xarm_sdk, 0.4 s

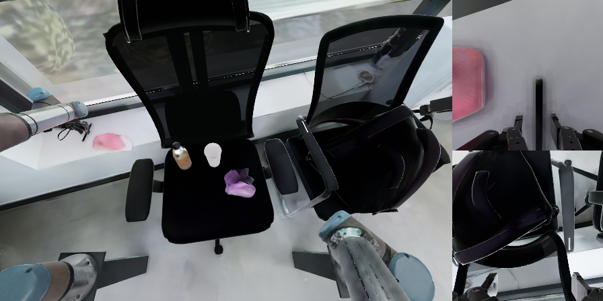R 375 -572 600, 48 -2 -88, 0 100 -2, 88. L 725 815 28, 0 0 -100, 5 100 0, 36. Camera 88 -30 950, 47 -2 -88, -3 -100 0
right.set_servo_cartesian([375.0, -571.9, 600.3, -178.4, 28.7, -179.5])
right.set_gripper_position(850)
left.set_servo_cartesian([725.5, 815.0, 28.2, -179.7, -0.1, 177.3])
left.set_gripper_position(348)

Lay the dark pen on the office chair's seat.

left.set_servo_cartesian([727.4, 816.2, 24.3, -179.9, -0.1, 177.3])
left.set_gripper_position(350)
